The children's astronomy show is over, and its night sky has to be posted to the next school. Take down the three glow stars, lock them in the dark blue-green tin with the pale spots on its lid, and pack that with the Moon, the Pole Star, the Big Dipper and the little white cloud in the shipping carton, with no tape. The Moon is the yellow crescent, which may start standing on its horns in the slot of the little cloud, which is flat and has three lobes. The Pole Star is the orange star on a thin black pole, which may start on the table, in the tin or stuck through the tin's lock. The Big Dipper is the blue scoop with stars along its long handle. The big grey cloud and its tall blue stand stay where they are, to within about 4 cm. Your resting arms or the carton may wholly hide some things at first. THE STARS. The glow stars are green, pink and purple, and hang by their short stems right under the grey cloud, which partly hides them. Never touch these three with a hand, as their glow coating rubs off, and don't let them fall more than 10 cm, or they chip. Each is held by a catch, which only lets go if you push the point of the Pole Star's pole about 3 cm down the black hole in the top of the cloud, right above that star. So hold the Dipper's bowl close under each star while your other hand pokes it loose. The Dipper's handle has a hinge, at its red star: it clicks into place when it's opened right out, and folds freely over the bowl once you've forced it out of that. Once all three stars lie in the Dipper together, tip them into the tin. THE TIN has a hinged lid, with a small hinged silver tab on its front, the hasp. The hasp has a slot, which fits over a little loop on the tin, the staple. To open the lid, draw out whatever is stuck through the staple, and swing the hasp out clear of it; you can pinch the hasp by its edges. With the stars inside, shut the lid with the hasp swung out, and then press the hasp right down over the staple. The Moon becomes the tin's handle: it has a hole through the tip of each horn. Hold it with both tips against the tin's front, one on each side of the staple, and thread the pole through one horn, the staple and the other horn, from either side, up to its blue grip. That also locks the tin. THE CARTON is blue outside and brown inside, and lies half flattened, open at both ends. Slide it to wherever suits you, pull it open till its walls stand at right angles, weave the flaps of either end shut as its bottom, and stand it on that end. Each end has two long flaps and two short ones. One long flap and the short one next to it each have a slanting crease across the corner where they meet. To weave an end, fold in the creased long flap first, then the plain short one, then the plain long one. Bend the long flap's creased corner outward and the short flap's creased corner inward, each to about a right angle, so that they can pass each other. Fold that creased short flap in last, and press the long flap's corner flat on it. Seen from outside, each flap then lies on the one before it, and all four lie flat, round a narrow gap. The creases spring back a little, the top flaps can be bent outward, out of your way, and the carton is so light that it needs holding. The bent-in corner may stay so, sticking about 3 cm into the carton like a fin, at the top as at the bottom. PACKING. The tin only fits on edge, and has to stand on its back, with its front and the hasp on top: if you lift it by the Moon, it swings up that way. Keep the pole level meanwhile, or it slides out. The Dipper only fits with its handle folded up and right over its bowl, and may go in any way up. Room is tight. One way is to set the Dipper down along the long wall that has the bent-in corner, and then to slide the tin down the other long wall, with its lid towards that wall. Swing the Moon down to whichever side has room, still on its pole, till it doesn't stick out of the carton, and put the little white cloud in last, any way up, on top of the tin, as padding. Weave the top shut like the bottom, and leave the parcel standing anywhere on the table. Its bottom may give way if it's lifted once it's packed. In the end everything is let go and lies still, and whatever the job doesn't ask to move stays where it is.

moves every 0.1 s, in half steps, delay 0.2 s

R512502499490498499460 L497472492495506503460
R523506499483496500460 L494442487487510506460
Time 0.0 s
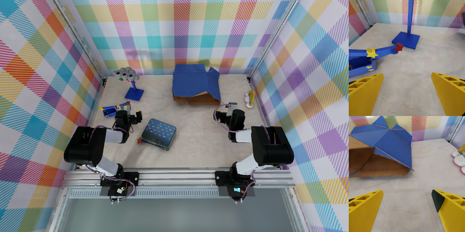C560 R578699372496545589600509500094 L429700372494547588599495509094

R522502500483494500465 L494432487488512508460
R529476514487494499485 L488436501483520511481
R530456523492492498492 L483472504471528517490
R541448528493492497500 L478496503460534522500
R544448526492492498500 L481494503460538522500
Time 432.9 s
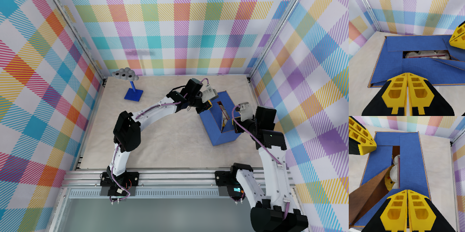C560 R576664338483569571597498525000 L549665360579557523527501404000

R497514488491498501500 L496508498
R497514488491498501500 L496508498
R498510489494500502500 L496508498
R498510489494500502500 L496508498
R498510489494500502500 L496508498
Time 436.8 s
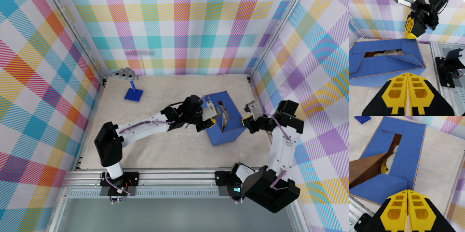C560 R586664336467575557586500551000 L550661330585552510514497401000

R497514507 L546506515506494498500
R497514507 L545522513504494502500
R497514507 L544534511502492506500
R497514507 L541538511500490507500
R498514504 L539542512501488509500
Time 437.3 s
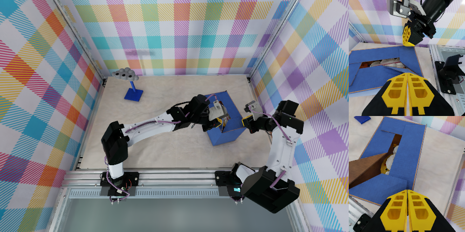C560 R586664336467574558586499551000 L556656330587549511513499401000

R499514503496502505500 L537544512502488511500
R500514500496502505500 L533550514501488512500
R498514501496502505500 L531556513502488513500
R498514501495502503500 L526560514502490513500
R500514500495502503500 L523560513502490513500
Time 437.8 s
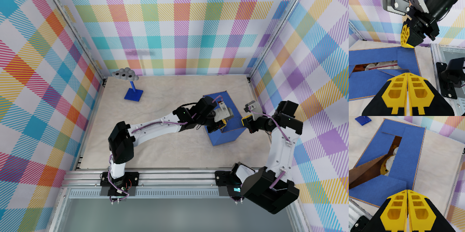C560 R586664337466573559586498551000 L561658329584553513517498401000

R500514500495502503500 L521556513501492512500
R502514499495502503500 L521552513501492509500
R499514498495502503500 L522554512501492509500
R499512498495502503500 L522556512502492511500
R499512498495502503500 L522554512501494509500
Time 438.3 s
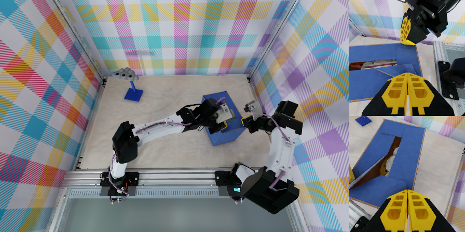C560 R586664337466573559586498551000 L562662329581557515519499402000

R499512498 L519548511502496506500
R499512498 L518544512502496506500
R499512498 L518544512502496506500
R501512497 L518544512502496506500
R501512497 L517544510502496503500
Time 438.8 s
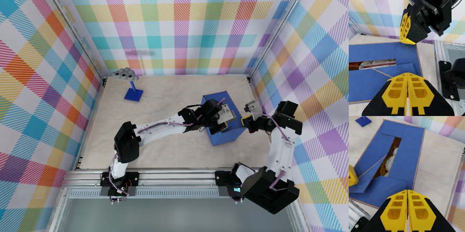C560 R586664337466573560586499551000 L563663329580558515520499402000

R501512497 L514540510
R501512497 L508532509
R501512497 L503532505501498504500
R501512497 L497532502498498508500
R501512497 L494532502498498508500
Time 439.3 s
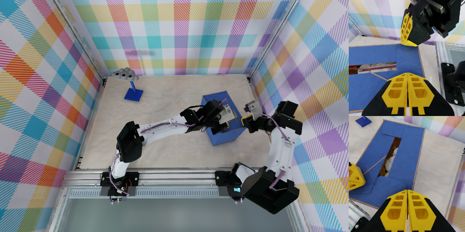C560 R586664337466573560586499551000 L566664330581556518521500402000

R499512496 L492532498497498509500
R499510496 L492530498497500509500
R501512497 L492530498497500509500
R501512497 L492530498497500509500
R501512497 L492530498497500509500
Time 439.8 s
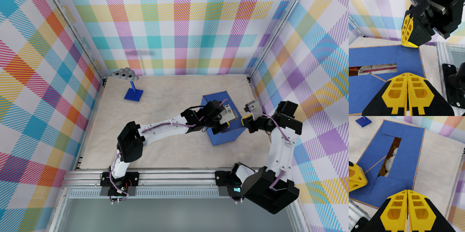C560 R586664337466572560586499551000 L566664330581556518522501402000

R499510496 L492530498497500509500
R499510496 L492530498497500509500
R499510496 L492530498497500509500
R501512497 L492530498497500509500
R501512497494500502500 L492530498497500509500
R500490486493504504500 L479496497495500511500
R499466474491510508500 L467464498493500512500
R505442468493514507500 L440440504496498505500
R509420467496516505500 L415420509501496497500
R507408474504514502500 L394412511502496492500
R503412479507510503500 L389402514502496489500
R499424481505508504500 L407398512506498484500
R496440486505506504500 L443396502508504480500
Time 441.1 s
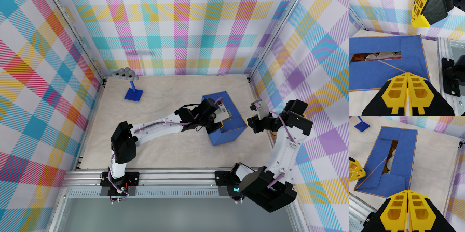C560 R589657334469574560590503543000 L556664331576562519525499403000

R494444492507504503500 L461384495512506475500
R496446493510504501500 L466374496514508471500
R499442496512504499500 L463374496513506469500
R501442497513504498500 L464372497513506469500
R497446499512502499500 L472374495513508469500
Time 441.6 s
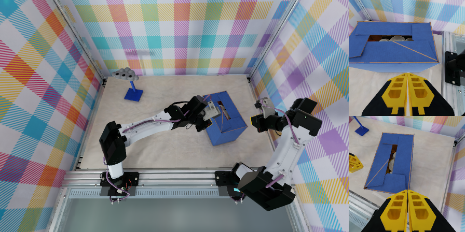C560 R590651331471574560592504539000 L545664334572566522530499405000

R496448501512500499500 L477380494513508469500
R496450501512500499500 L477386491513508472500
R497450499512500499500 L477386491513508472500
R494450499513500498500 L480382492513508469500
R493454500512500499500 L482384491513510469500
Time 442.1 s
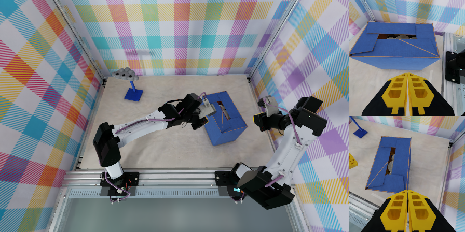C560 R592648331473574562593503537000 L540662336572565524532499405000

R490458499512498499500 L486386490514510471500
R490460499512498499500 L492388488514510471500
R491460501512498499500 L494390487513510472500
R491460501512498499500 L494390487513510472500
R491460501512498499500 L494390487513510472500
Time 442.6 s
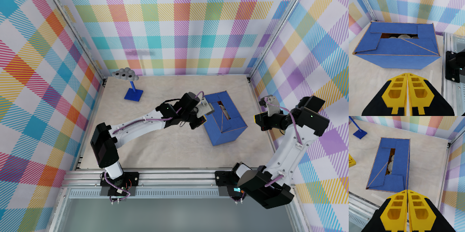C560 R592646331474574562593503536000 L538661336572565524533499405000

R491466501512498499500 L495394489513508472500
R490480499508498502500 L497412492512506478500
R492490498 L502438496510504483500
R494492499 L506464501507502488500
R496494498 L508482504503500493500
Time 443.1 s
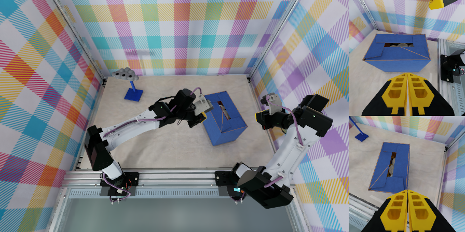C560 R591642331474571565593501537000 L536649334579557523529499404000

R499494498 L506488506
L503492505
L502494503
hold
hold
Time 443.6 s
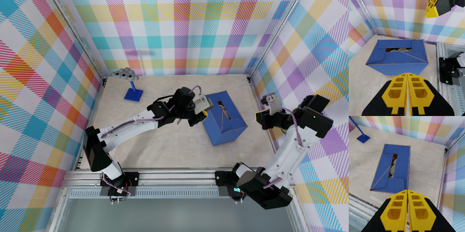C560 R591641331473570566593501537000 L537647334581554523528500404000

hold
R500502500500500500530 L499502503500500500530
R500502500500500500530 L499502503501500502530
R500502500500500500519 L501504502501500502520
L500504500
L500506500
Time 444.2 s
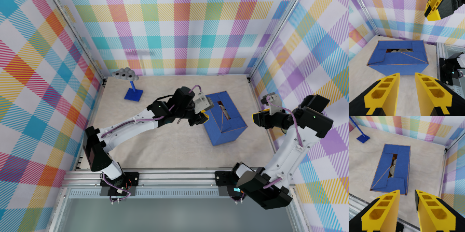C560 R591641331473570566593501537029 L537646335581554524528500404029

L500506500
L500506500
L500506500
L500506500
L500506500
L500506500
L500506500
L500506500
L500506500
L500506500
L500504500
L500506500
L500506500
L500506500
L500504500
L500504500
L500504500
L500504500
L500504500
L500504500
L500504500
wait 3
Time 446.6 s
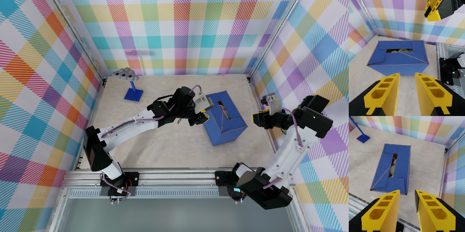C560 R591642331473570566593501537029 L538647335581554524528501404030

done
